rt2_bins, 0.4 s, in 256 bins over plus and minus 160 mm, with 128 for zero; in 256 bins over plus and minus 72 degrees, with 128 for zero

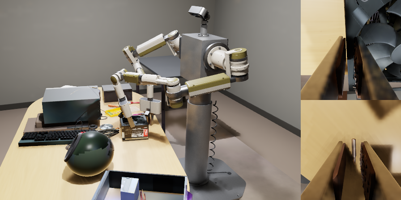R 278 -156 12, -1 0 -100, 65 -76 0, 14. L 459 28 107, -30 6 -95, -18 -98 0, 8. Camera 944 1677 888, -32 -88 -34, -94 34 0

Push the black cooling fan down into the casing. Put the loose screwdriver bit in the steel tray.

0 128 128 127 128 128 128 255 128 129 120 128 128 128 255
